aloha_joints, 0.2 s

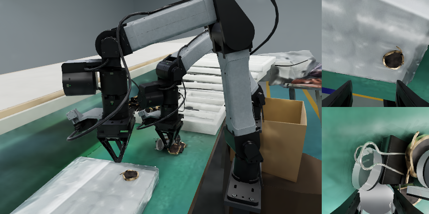R joints 54 129 101 -63 0 59, 249 119 30, -1 -1 -100, -8 -100 1, 34. L joints 29 101 83 -73 0 12, 280 387 128, -1 0 -100, 30 -95 0, 51. Camera 1 836 411, 34 -88 -32, -93 -36 -1
[0.512, 1.770, 1.456, -1.271, 0.000, 0.210, 0.52, 0.943, 2.255, 1.766, -1.091, -0.003, 1.028, 0.35]

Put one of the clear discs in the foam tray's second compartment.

[0.512, 1.770, 1.456, -1.271, 0.000, 0.210, 0.51, 0.943, 2.255, 1.766, -1.091, -0.003, 1.028, 0.29]
